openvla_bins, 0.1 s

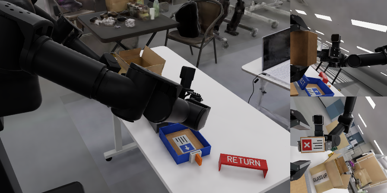R 31 -36 1073, -62 -34 71, 74 6 67, 70. L 1 -50 1115, 79 10 -60, -11 99 3, 67. Camera 761, 0 -83 -56

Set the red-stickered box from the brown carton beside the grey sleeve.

122 126 134 130 127 126 166 128 128 128 128 128 128 115
